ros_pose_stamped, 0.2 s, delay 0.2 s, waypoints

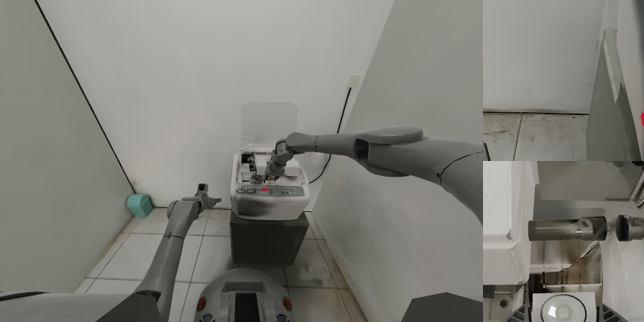R 601 -171 902, 51 -2 -86, -4 -100 -1, 49. L 509 214 804, 75 -2 -66, -1 -100 2, 119. Base. Camera -115 25 1452, 86 0 -51, 0 -100 1
right_pose: {position: {x: 0.6009, y: -0.1706, z: 0.9016}, orientation: {x: 0.965, y: -0.022, z: 0.262, w: 0.003}}
right_gripper: {position: 0.0486}
left_pose: {position: {x: 0.5090, y: 0.2139, z: 0.8044}, orientation: {x: 0.910, y: -0.003, z: 0.415, w: 0.011}}
left_gripper: {position: 0.1186}
base: {forward: 0.0000, left: 0.0000, turn_left: 0.000}

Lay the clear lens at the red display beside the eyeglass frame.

right_pose: {position: {x: 0.6140, y: -0.1666, z: 0.8948}, orientation: {x: 0.965, y: -0.018, z: 0.262, w: 0.008}}
right_gripper: {position: 0.0502}
left_pose: {position: {x: 0.5090, y: 0.2139, z: 0.8041}, orientation: {x: 0.910, y: -0.003, z: 0.415, w: 0.011}}
base: {forward: -0.0007, left: -0.0001, turn_left: 0.001}
